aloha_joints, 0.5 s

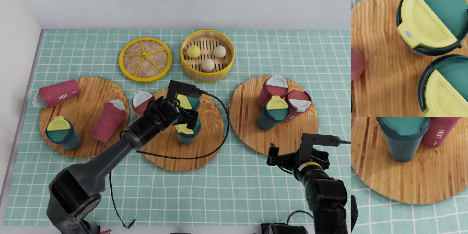R joints -5 46 -41 -1 49 1, 229 -316 222, 67 -10 -74, -9 -99 5, 99. L joints -47 106 -100 14 69 -34, 346 22 193, 40 -9 -91, -24 -97 -1, 99. Camera 6 1 969, 39 2 -92, 2 -100 -1
[-0.825, 1.853, -1.747, 0.237, 1.204, -0.594, 0.99, -0.085, 0.801, -0.717, -0.016, 0.855, 0.021, 0.99]

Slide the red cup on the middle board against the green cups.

[-0.650, 1.815, -1.705, 0.215, 1.232, -0.574, 1.00, -0.085, 0.801, -0.717, -0.016, 0.855, 0.021, 1.00]
